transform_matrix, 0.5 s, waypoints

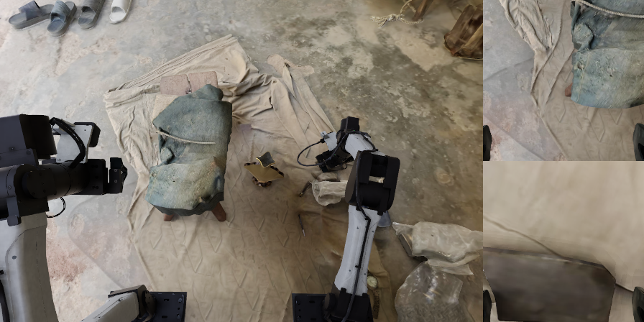R 504 -358 34, 12 -3 -99, 37 -93 7, 98. L 272 295 491, 47 0 -88, 1 -100 0, 98. Camera 56 -10 1031, 41 1 -91, 1 -100 0
right matrix: 0.922 0.366 0.124 0.504 0.373 -0.927 -0.030 -0.358 0.104 0.074 -0.992 0.034; gripper: 0.098
left matrix: 0.883 0.006 0.470 0.272 0.004 -1.000 0.005 0.295 0.470 -0.002 -0.883 0.491; gripper: 0.098

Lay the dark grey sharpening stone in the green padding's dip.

right matrix: 0.927 0.361 0.099 0.495 0.365 -0.931 -0.023 -0.356 0.084 0.057 -0.995 0.016
